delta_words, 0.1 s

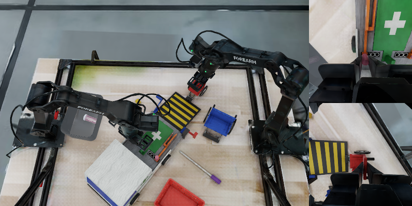R 191 917 540, -14 98 11, 63 1 77, 7. L -98 940 288, 0 100 -1, 78 0 -63, 13. Camera 1013, -1 91 42, 100 1 0

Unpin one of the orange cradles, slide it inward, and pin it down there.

R right 0 tipaway 0 close 7 L up 4 tipaway 0 close 13
